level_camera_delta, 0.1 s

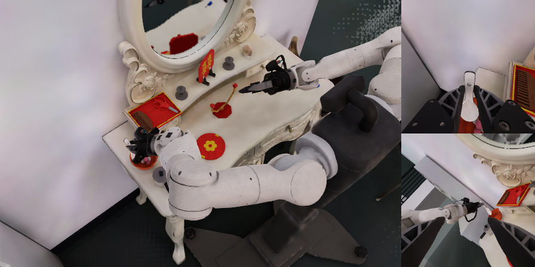R 164 946 759, -93 -9 -35, -28 80 53, 74. L -255 1064 605, -73 58 36, 44 0 90, 15. Camera 1357, 0 85 52, 100 0 0

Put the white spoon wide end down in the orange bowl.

R500500500500500500501 L499506492500500500485
